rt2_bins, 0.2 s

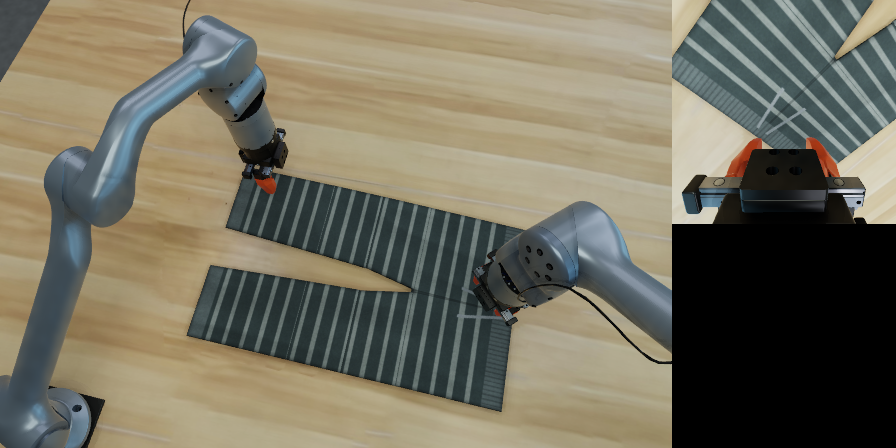R 302 -183 100, 15 -2 -99, 74 66 10, 44. L 457 188 42, -1 -14 -99, 100 -5 0, 45. Camera 28 -7 918, 38 8 -92, 20 -98 0

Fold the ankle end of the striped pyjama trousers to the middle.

0 160 129 120 134 137 83 127 128 128 128 128 128 128 127
